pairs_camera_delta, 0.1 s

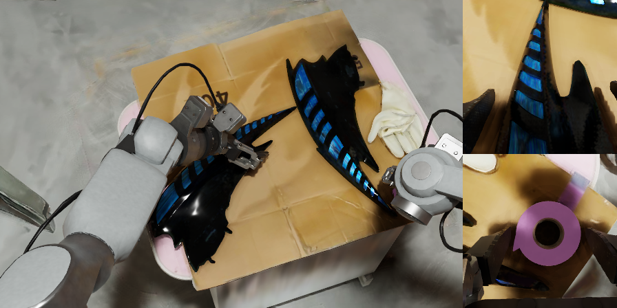R 343 75 1100, 22 16 96, 82 51 -27, 72. L 39 -31 1162, 56 -5 83, 65 64 -40, 100. Camera 1039, 0 -47 -88

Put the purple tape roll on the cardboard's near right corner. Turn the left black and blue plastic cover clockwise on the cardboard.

R: position x=-1 y=-2 z=-2 rotation rx=+0.1 ry=-0.1 rz=+0.0 grip=+1 | L: position x=+1 y=-3 z=-2 rotation rx=+0.1 ry=+0.1 rz=+0.0 grip=+1
